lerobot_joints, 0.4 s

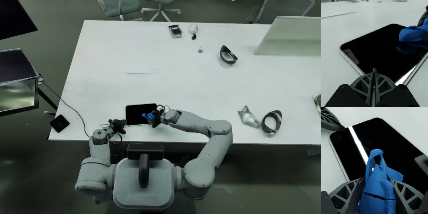R joints -21 -55 -21 -85 66 12 6, 459 27 25, 30 63 -71, 91 -42 1, 36. L joints 100 -87 -109 -91 18 9 -55, 441 189 14, 71 -51 -48, -59 -81 -1, 0. Camera -97 -49 1252, 47 0 -88, 3 -100 1
{"right_j1.pos": -20.8, "right_j2.pos": -55.2, "right_j3.pos": -20.5, "right_j4.pos": -84.6, "right_j5.pos": 66.3, "right_j6.pos": 12.3, "right_j7.pos": 6.0, "right_grip.pos": 44, "left_j1.pos": 99.9, "left_j2.pos": -87.2, "left_j3.pos": -108.7, "left_j4.pos": -91.2, "left_j5.pos": 17.6, "left_j6.pos": 9.1, "left_j7.pos": -55.3, "left_grip.pos": 0}

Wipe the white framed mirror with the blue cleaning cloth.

{"right_j1.pos": -22.6, "right_j2.pos": -64.2, "right_j3.pos": -18.9, "right_j4.pos": -82.4, "right_j5.pos": 69.2, "right_j6.pos": 16.1, "right_j7.pos": 0.3, "right_grip.pos": 24, "left_j1.pos": 100.1, "left_j2.pos": -87.3, "left_j3.pos": -108.6, "left_j4.pos": -90.9, "left_j5.pos": 17.8, "left_j6.pos": 9.1, "left_j7.pos": -55.2, "left_grip.pos": 0}
